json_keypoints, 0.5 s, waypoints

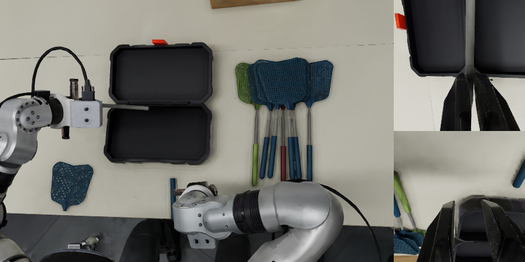R 202 -77 79, 29 3 -96, -7 100 0, 26. L 368 138 154, 33 -37 -87, -92 10 -39, 7. Camera 145 -201 864, 22 17 -96, 2 -98 -17
{"right": {"points": [166.9, -80.0, 193.8, 203.3, -99.8, 78.8, 200.0, -54.1, 79.1]}, "left": {"points": [328.3, 182.2, 258.3, 355.6, 139.3, 148.8, 380.0, 136.7, 159.2]}}

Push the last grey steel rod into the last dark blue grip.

{"right": {"points": [136.1, -5.4, 182.7, 169.6, -25.5, 66.9, 166.5, 20.8, 67.3]}, "left": {"points": [327.9, 183.6, 263.0, 359.7, 137.5, 156.4, 377.9, 135.6, 164.5]}}
